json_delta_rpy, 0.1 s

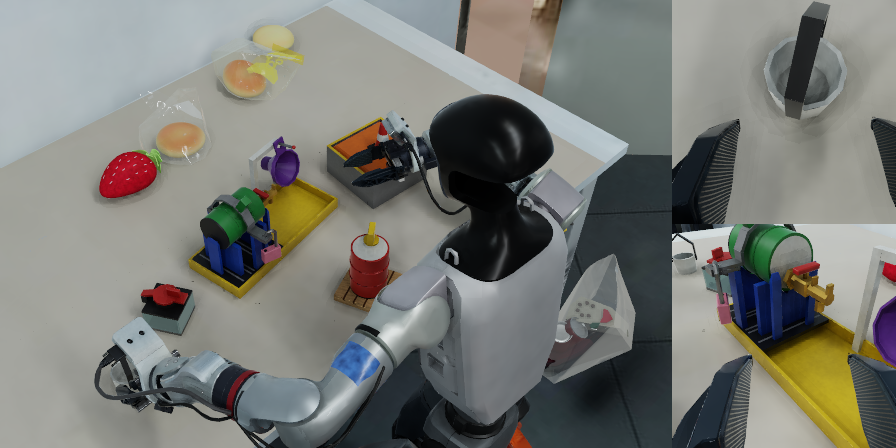R 344 -80 129, 41 90 -13, 91 -41 -1, 43. L 278 403 61, 73 4 -68, 6 -100 0, 59. Camera -424 649 1089, 52 -47 -72, -67 -74 0

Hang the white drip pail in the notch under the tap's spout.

{"right": {"position": {"x": 0.2, "y": -3.9, "z": 1.4}, "rotation": {"roll": 0.4, "pitch": -0.1, "yaw": -0.6}, "grip": 0.53}, "left": {"grip": 0.72}}
